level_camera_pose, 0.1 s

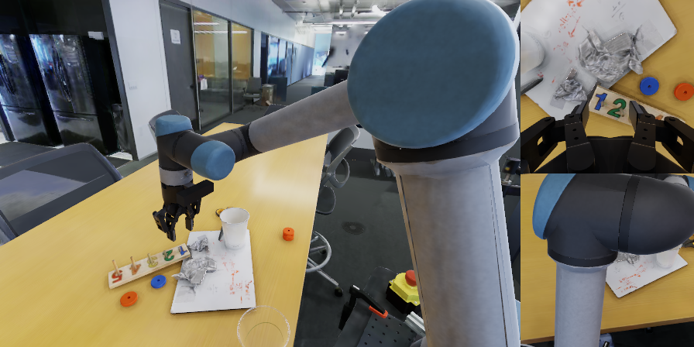R -200 430 550, -5 100 3, -57 -1 -82, 48. Camera 555, 1 42 91, 100 -3 0
R450608388495600503443499418048

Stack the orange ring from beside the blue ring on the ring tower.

R432620370498600500454500411048
